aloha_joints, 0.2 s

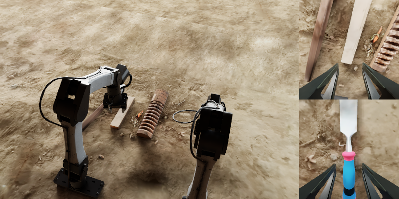R joints 4 110 70 -38 0 0, 388 -207 340, 22 2 -98, 6 -100 0, 61. L joints -4 103 77 -59 -2 -20, 350 211 401, 10 3 -99, 28 -96 0, 56. Camera -373 -202 1334, 65 23 -72, 33 -94 0
[-0.070, 1.800, 1.351, -1.026, -0.042, -0.357, 0.57, 0.061, 1.913, 1.221, -0.659, -0.006, 0.000, 0.62]

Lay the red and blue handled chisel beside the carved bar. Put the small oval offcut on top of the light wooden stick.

[-0.103, 1.548, 1.072, -1.042, -0.054, -0.879, 0.45, 0.065, 1.944, 1.218, -0.652, -0.005, 0.012, 0.62]
